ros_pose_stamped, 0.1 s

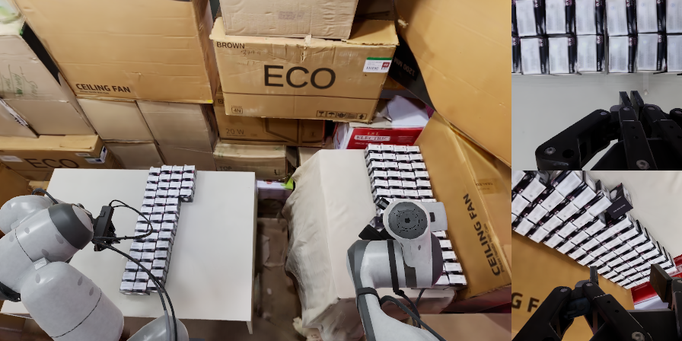R 392 -351 493, 37 -35 -86, 66 75 -2, 56. L 405 601 117, 0 -35 -94, -100 3 -1, 6. Camera 27 41 1381, 49 2 -87, 4 -100 0
right_pose: {position: {x: 0.3917, y: -0.3514, z: 0.4929}, orientation: {x: 0.337, y: 0.904, z: -0.100, w: 0.243}}
right_gripper: {position: 0.0560}
left_pose: {position: {x: 0.4047, y: 0.6014, z: 0.1170}, orientation: {x: 0.684, y: -0.707, z: 0.126, w: 0.125}}
left_gripper: {position: 0.0062}

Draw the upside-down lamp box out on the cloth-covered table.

right_pose: {position: {x: 0.4186, y: -0.3473, z: 0.4442}, orientation: {x: 0.474, y: 0.834, z: -0.150, w: 0.239}}
right_gripper: {position: 0.0562}
left_pose: {position: {x: 0.4030, y: 0.6025, z: 0.1180}, orientation: {x: 0.685, y: -0.708, z: 0.121, w: 0.123}}
left_gripper: {position: 0.0051}
